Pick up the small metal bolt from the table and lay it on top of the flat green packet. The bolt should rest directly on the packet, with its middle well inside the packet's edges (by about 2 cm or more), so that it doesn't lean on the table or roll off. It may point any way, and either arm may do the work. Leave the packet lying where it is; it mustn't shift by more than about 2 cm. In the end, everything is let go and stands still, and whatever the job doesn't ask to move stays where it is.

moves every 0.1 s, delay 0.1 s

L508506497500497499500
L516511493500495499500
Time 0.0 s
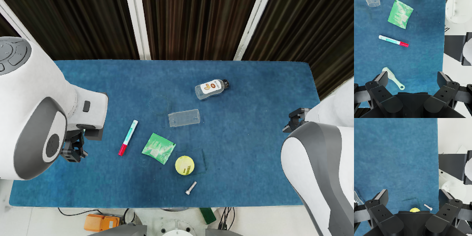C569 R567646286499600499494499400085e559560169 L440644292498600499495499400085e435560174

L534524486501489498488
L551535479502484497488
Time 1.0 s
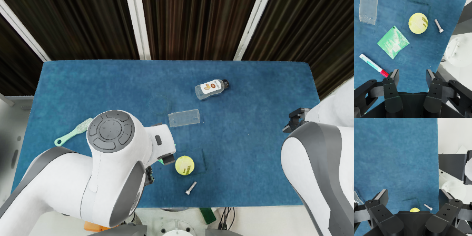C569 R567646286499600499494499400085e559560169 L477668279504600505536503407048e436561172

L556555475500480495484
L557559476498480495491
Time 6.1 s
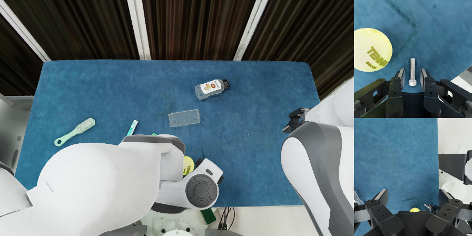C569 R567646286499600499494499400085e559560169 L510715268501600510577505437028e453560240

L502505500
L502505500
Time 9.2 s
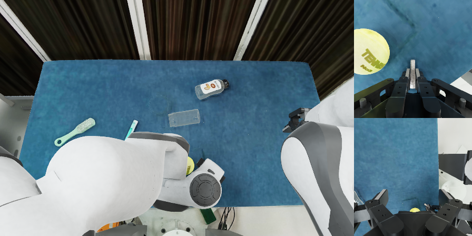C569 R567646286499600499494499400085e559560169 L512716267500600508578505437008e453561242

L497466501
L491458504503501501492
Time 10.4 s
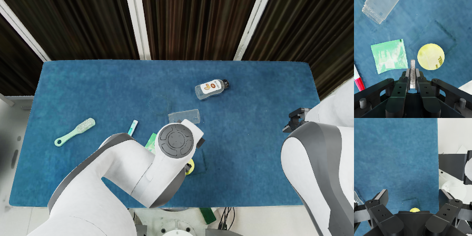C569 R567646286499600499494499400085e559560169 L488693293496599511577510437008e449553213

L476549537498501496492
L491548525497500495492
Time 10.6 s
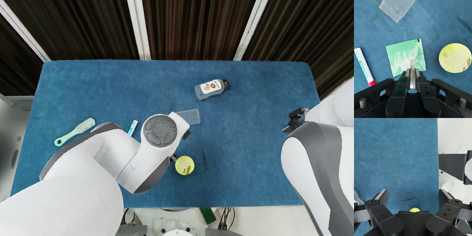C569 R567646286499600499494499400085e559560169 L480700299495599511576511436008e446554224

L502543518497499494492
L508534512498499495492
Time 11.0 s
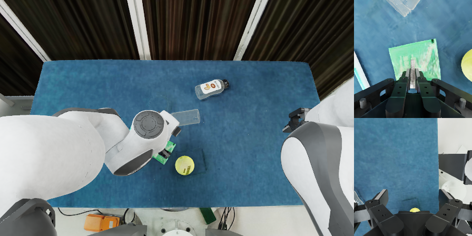C569 R567646286499600499494499400085e559560169 L478711302498600508577507437008e441559242

L511507505
L510501504
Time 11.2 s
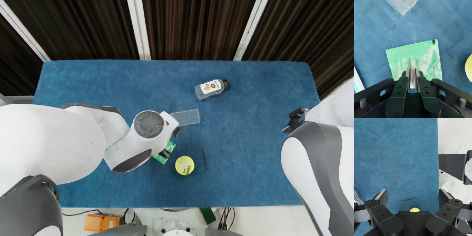C569 R567646286499600499494499400085e559560169 L478714303498600508577506437008e441561246

L508499503
L508499503
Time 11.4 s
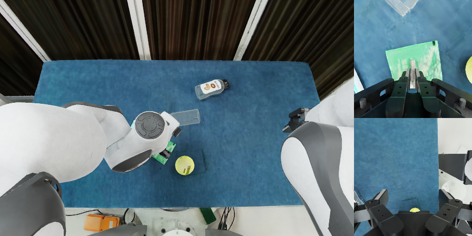C569 R567646286499600499494499400085e559560169 L478714303498600508577507437008e441561247

L508499503
L508499503
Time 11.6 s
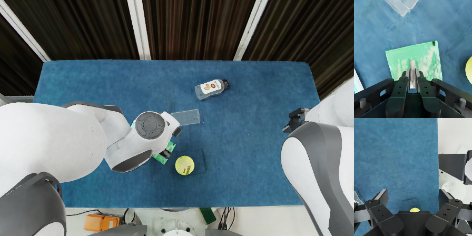C569 R567646286499600499494499400085e559560169 L478714303498600508577507437008e441561247

L508499503
L508499503
L507499502
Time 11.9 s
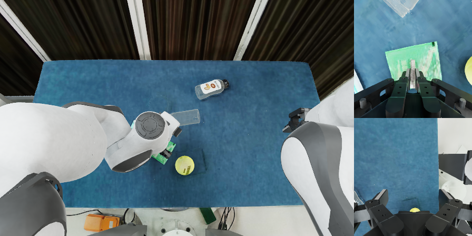C569 R567646286499600499494499400085e559560169 L479714303498600509577507437008e441561247

L504499502
L502500501
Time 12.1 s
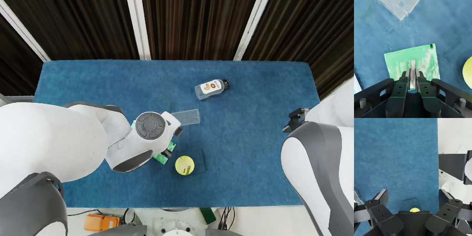C569 R567646286499600499494499400085e559560169 L480714303499600509577506437008e441561247

hold
hold
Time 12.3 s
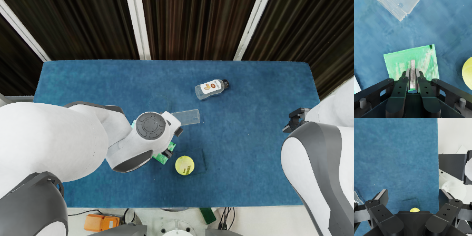C569 R567646286499600499494499400085e559560169 L480714303500600509577506437008e441561247

L501500501500500500522
L501499501500500500522
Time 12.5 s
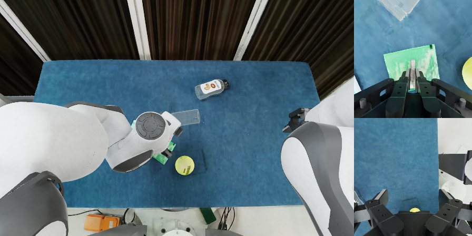C569 R567646286499600499494499400085e559560169 L480714303500600509577506437008e441561247

L501499501500500500522
L500499501500500500511
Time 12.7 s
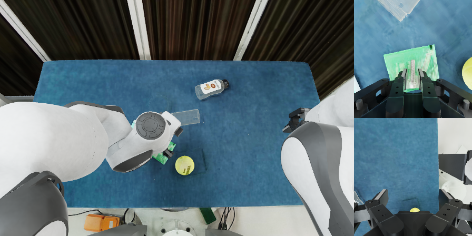C569 R567646286499600499494499400085e559560169 L480714303500600509577506437025e441561247

hold
hold
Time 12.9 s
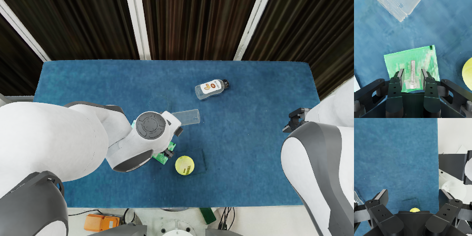C569 R567646286499600499494499400085e559560169 L480714304500600510577506437030e441561247

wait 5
L500490499
L500480499
L499463499500500500530
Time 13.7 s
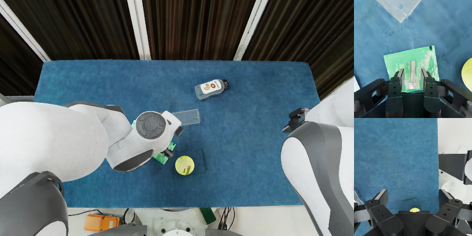C569 R567646286499600499494499400085e559560169 L481714304501600509577505437030e441561247

L494447499500501502530
L487439498502501504540
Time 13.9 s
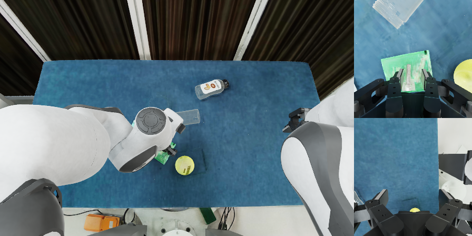C569 R567646286499600499494499400085e559560169 L484710305504600507578501437038e441560244

L482436494503501505540
L480446491504501506528
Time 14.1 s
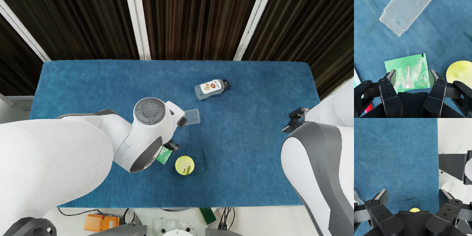C569 R567646286499600499494499400085e559560169 L485700306505600507578500437070e444556233

L481456490503501506515
L484473489502500504500
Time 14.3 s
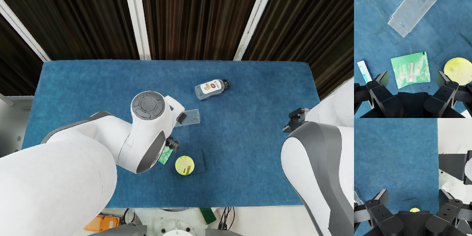C569 R567646286499600499494499400085e559560169 L484694306503600508577503437084e446554225

L488486488
L490495489
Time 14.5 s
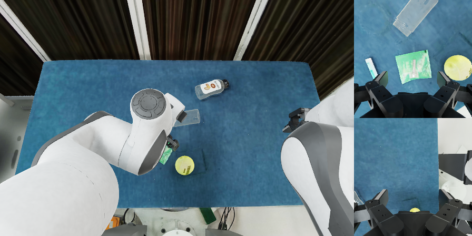C569 R567646286499600499494499400085e559560169 L483689306501600510577505437085e448553218

L491499489
L491499490
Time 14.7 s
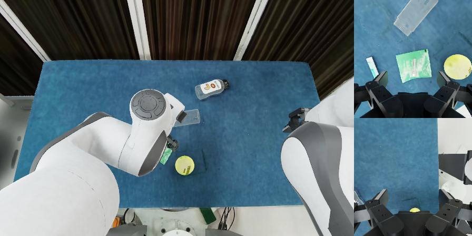C569 R567646286499600499494499400085e559560169 L482689306501600510577505437085e448553218

L492498491
L492498492
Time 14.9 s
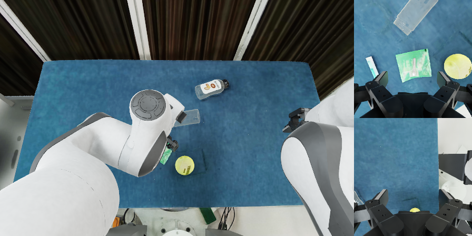C569 R567646286499600499494499400085e559560169 L482690306501600509577505437085e448553218

L492498492
L492498492
L492498492
L492498491
L493497492
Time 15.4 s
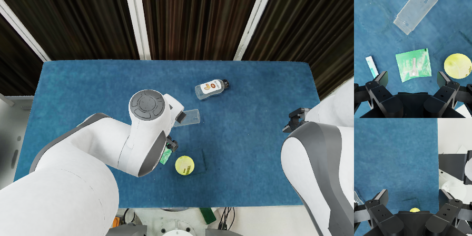C569 R567646286499600499494499400085e559560169 L482690305501600509577504437085e448553217

L494496494
L496496496
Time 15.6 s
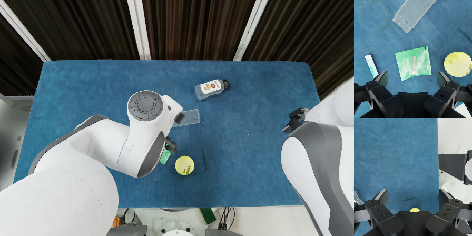C569 R567646286499600499494499400085e559560169 L481690304501600508577504437085e448553217

L497496496
L497496496
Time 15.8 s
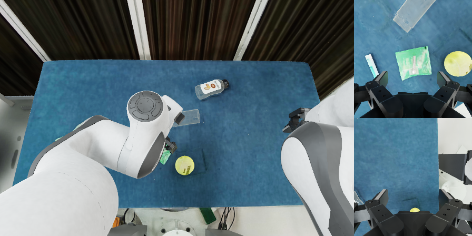C569 R567646286499600499494499400085e559560169 L481690304501600509577505437085e449553216

L497497496
L496497496
L496497497
L496497497
L496496497
L497496497
L497496497
L497496497
L497497497
L497497497
L497497497
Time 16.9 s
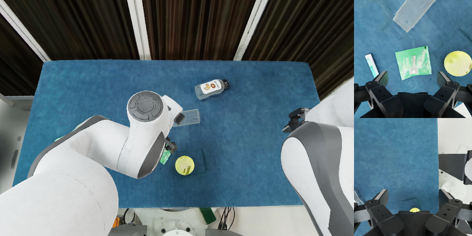C569 R567646286499600499494499400085e559560169 L481690304501600509577505437085e449553216

L497497497
L497498497
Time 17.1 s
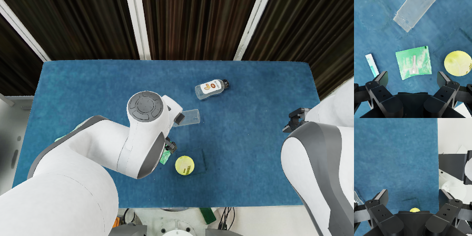C569 R567646286499600499494499400085e559560169 L481690304501600509577505437085e449553216

L497498497
L498498497
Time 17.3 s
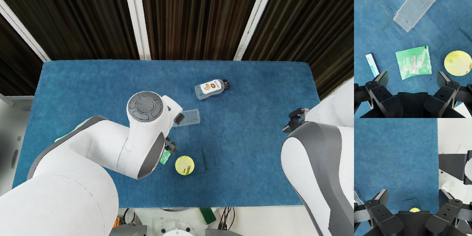C569 R567646286499600499494499400085e559560169 L481690304501600509577505437085e449553216

L498498497
L498498498
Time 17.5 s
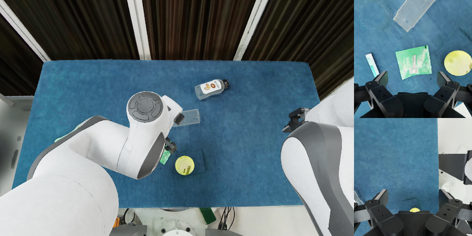C569 R567646286499600499494499400085e559560169 L481690304501600509577505437085e449553216

L498498498
L498498498
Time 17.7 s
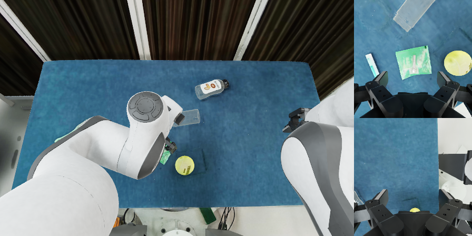C569 R567646286499600499494499400085e559560169 L481690304501600509577505437085e449553216

done
